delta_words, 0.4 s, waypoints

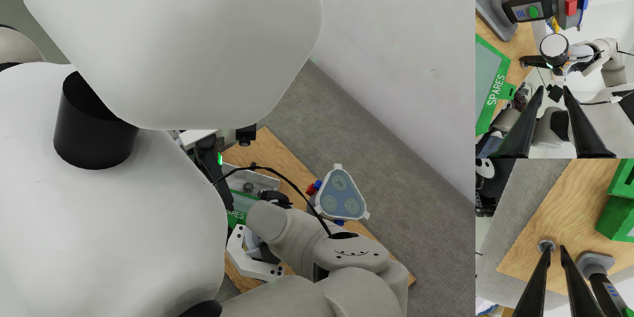R 49 791 334, 0 100 1, 22 -1 97, 11. L -15 703 404, 48 16 -86, 0 -98 -18, 31. Camera 819, 0 83 56, 100 0 0

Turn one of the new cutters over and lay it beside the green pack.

R up 24 tipaway 0 close 1 L right 0 tipaway 0 close 1
